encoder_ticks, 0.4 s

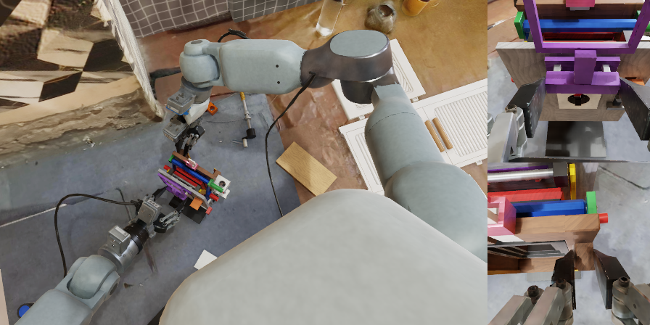R joints 2 66 -61 62 18 -1 -64, 465 -2 211, -23 45 -86, 89 45 -1, 18. L joints 25 -27 62 -101 -44 -10 7, 367 66 228, 38 -77 -50, -90 -44 0, 60. Camera 98 18 1202, 25 -15 -96, -52 -85 0
2068,2794,1349,2757,2252,2040,1314,18,2331,1741,2750,896,1551,1939,2133,60

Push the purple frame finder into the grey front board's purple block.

2068,2794,1349,2757,2252,2040,1314,6,2326,1724,2748,900,1548,1951,2129,48
